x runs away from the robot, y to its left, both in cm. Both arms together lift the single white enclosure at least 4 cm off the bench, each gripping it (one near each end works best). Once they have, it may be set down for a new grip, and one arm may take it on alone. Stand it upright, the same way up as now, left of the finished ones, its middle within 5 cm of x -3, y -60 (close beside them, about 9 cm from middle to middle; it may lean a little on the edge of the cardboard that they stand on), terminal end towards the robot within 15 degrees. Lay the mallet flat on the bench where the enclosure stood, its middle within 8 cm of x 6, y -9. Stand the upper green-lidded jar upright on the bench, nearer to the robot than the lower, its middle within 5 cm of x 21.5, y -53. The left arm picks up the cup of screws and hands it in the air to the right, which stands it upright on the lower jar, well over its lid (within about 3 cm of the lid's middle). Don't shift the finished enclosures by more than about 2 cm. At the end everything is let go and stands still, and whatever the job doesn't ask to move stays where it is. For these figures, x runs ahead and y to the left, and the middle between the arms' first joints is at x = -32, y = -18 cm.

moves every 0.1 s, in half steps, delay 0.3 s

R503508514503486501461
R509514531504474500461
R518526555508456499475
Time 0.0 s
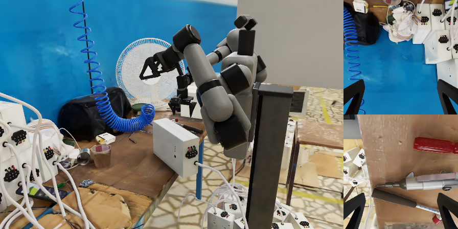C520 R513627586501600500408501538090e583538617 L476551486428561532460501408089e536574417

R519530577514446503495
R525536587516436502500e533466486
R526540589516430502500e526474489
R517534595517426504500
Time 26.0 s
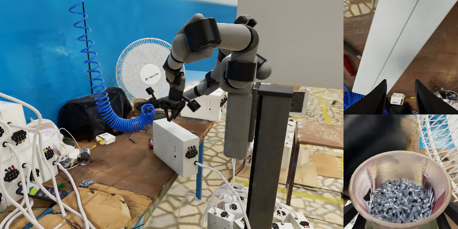C520 R448638662411525539540500592077e555582606 L498605518486598513447503415034e518514436

R500504496
R500504496
R501506497
R501506497
R500504496
R500504496
R502506499
R502506499
R501504497
R501504497
R501504497
R502504499
R502504499
R502504499
R502504499
R502504499
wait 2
R504502498500500500514 L515496485496512495540
R508502499500500500514 L528492469491524493540
R522494502501500502511 L551486444485542489540
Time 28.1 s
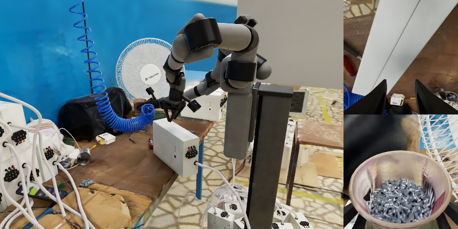C520 R448638662411525538540500592077e556582606 L499605518486598513447503415034e519514435

R528474506 L564484430481554486522
R542468513503506503500 L559506434482552488511
R549472514503506503500 L546528444485544491500
R565466506504506505500 L529542466491524493500
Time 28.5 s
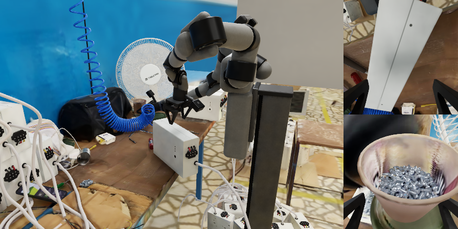C520 R450641657410528534536501593090e560582608 L509603508497600506426502432087e522513434

R581464497504506505500 L518546486495508493500
R590454476508490494500 L502528499
R589442470516476487500 L504512500e496492512
R573416463525456477500 Le503486512
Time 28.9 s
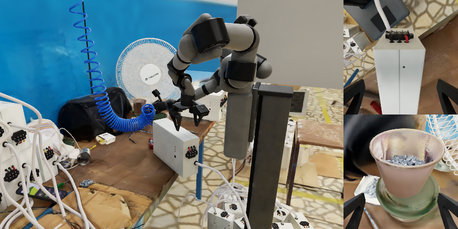C520 R462639652410528534536501593090e572576613 L514609500500600500415500447088e522514433

R554396454533438471500 L492498501
R541380446535430470500 L491498504
R541384446535430470500 L494500500
R539400432536428468500
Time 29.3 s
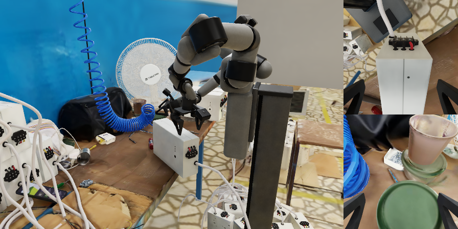C520 R479634636410544508502487599090e586558618 L515611500502600500415502447088e521514434

R534406421537428469500 Le505486511
R520412403537428474500 Le505484511
R515424394536430477500 L497498503
R506438383533432480500
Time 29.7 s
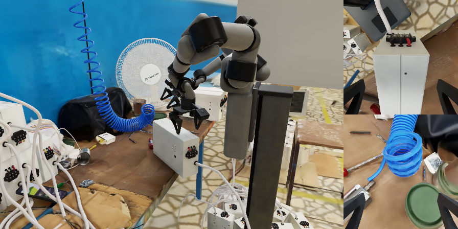C520 R488621622426564479453474585090e593537617 L515611500502600499415501447088e521513434

R502446378534434482500
R493456373531436485500
R482460358528434489500
R479470359527438491500 Le508484510
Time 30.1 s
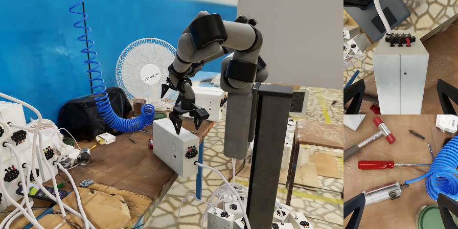C520 R495611597461586467412475539090e594530615 L514611501501600499415501448088e522512436

R478472358527440491500 Le509484511
R479474355525440492500 L496496502
R476472354525438492500e367512477
R476478358523440493500e362502460
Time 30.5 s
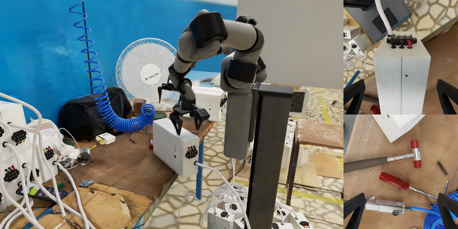C520 R495609570487595473401485495090e580534616 L515611500502600499415501448088e522511436

R471482371524444496500
R476502417515464500500
R487524453505480502500
R486518493502494504500 Le506490508
